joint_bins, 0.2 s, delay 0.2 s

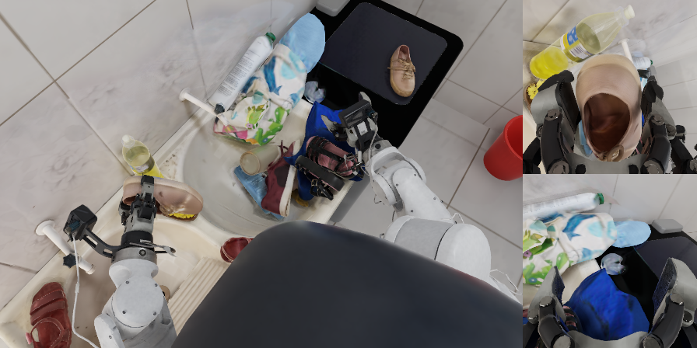R joints -128 -82 135 -130 -68 0 8, 291 -558 164, 88 -47 -5, -45 -86 25, 102. L joints 58 -88 -59 -106 28 32 -37, 509 -84 226, 68 -69 -25, -26 -55 79, 66. Camera 152 -14 892, 24 -34 -91, -81 -58 0

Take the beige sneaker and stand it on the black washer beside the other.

125 129 119 125 117 126 122 219 128 128 128 128 128 128 128 53
